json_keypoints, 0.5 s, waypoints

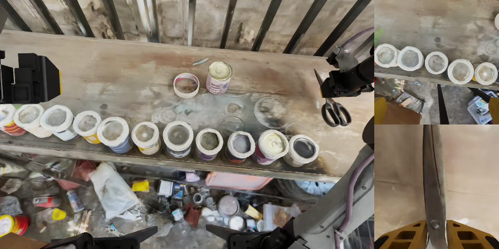R 410 -454 55, 17 2 -98, 4 -100 -1, 16. L 273 252 312, 45 -2 -89, 0 -100 2, 94. Camera 78 3 584, 41 -3 -91, -3 -100 2
{"right": {"points": [389.6, -456.0, 172.7, 409.7, -436.3, 54.7, 411.1, -472.0, 54.4]}, "left": {"points": [218.6, 254.5, 418.7, 272.8, 194.9, 313.0, 273.0, 308.9, 310.3]}}

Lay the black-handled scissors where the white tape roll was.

{"right": {"points": [387.8, -454.8, 172.4, 408.2, -443.2, 54.3, 409.0, -463.2, 54.2]}, "left": {"points": [218.5, 254.5, 418.6, 272.8, 194.9, 313.0, 273.0, 308.9, 310.3]}}
